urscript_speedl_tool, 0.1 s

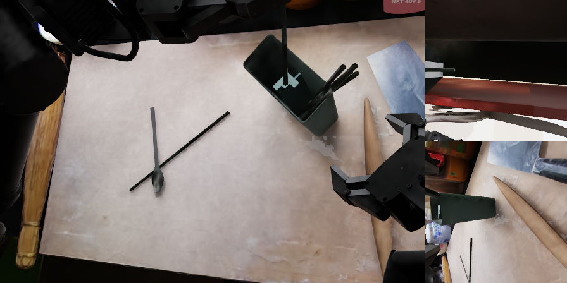R -25 561 140, -48 64 59, -77 1 -64, 81. L -82 352 247, 99 11 -10, -9 -6 -99, 5. Camera 735, -36 89 27, 93 37 0

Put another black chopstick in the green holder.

speedl(in_tool([0.000, 0.000, 0.000, 0.00, 0.00, 0.00]), a=5) # right
rq_move(59) # right
speedl(in_tool([-0.054, 0.009, 0.046, -0.02, -0.02, -0.03]), a=5) # left
rq_move(255) # left
